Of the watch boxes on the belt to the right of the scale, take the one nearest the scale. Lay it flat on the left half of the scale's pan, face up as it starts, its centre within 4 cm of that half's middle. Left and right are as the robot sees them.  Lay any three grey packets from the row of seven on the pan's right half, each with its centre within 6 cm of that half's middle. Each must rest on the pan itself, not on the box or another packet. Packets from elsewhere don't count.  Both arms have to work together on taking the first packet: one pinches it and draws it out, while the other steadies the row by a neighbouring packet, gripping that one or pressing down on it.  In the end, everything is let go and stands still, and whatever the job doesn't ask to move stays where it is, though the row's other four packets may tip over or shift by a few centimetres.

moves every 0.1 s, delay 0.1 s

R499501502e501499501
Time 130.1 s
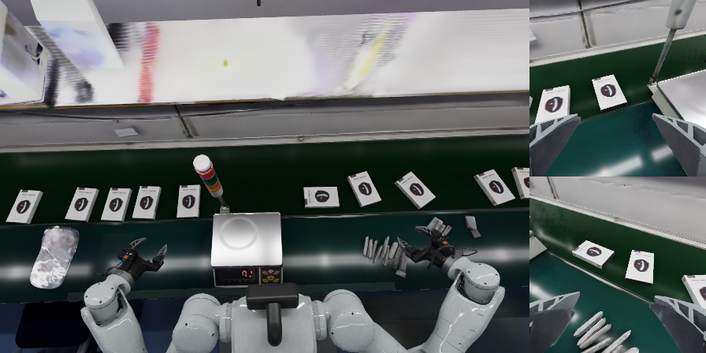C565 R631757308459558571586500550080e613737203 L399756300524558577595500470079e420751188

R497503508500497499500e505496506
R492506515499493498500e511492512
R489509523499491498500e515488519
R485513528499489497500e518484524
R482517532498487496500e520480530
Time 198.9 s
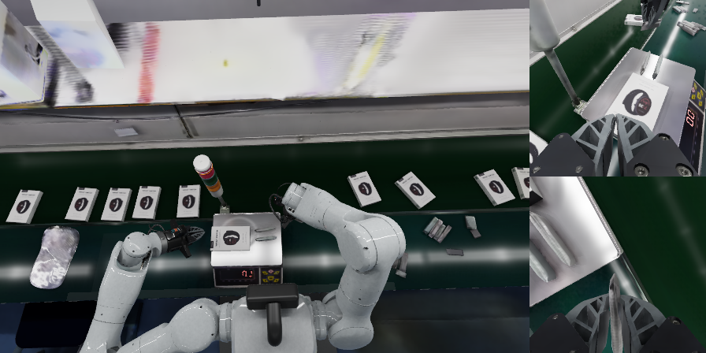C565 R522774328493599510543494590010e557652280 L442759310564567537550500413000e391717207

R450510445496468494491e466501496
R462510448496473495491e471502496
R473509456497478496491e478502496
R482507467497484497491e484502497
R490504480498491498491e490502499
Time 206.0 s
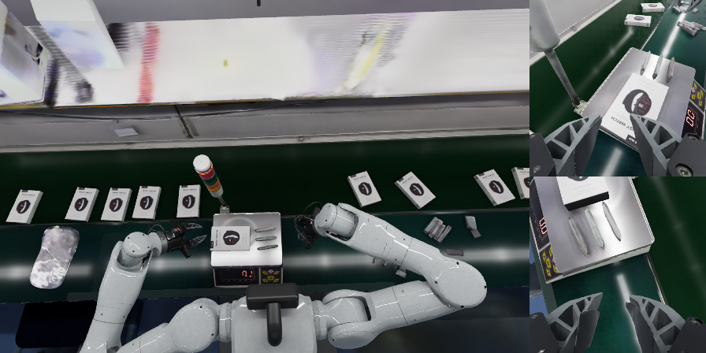C565 R535763311467594511531500595031e617680262 L442759310564567537550500413030e391717207

hold
hold
hold
hold
hold
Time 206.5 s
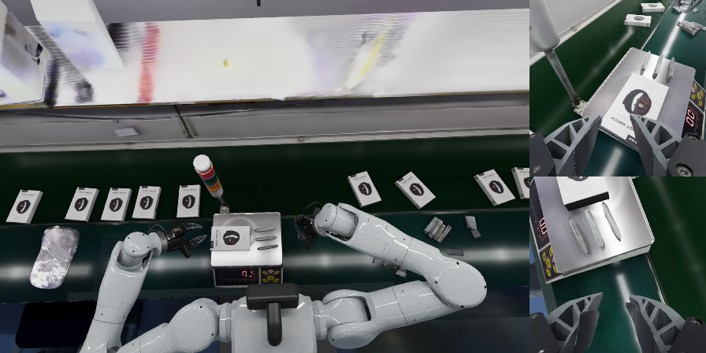C565 R535763311467594511531500595031e617680262 L442759310564567537550500413030e391717207

hold
hold
hold
hold
hold
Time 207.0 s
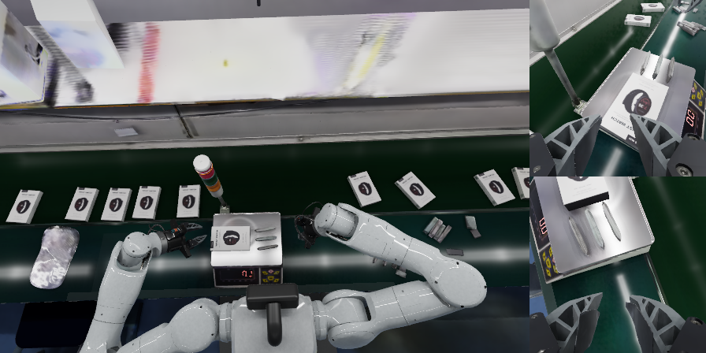C565 R535763311467594511531500595031e617680262 L442759310564567537550500413030e391717207

done
